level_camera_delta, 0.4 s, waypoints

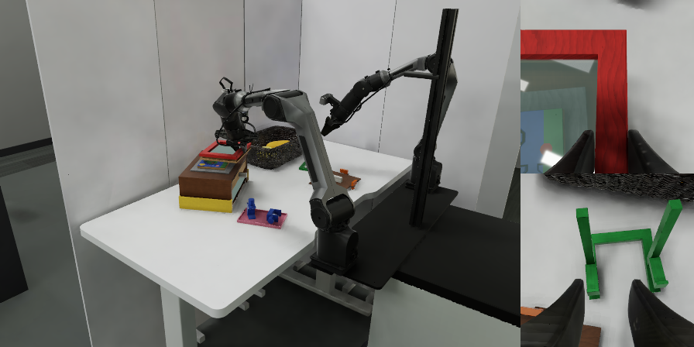R 247 473 1545, -50 82 28, 49 0 87, 28. L -61 473 1350, 17 81 56, 96 -2 -28, 19. Camera 636, 0 38 92, 100 -1 0

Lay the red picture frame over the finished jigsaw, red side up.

R500500500500500500499 L480493483501493501487
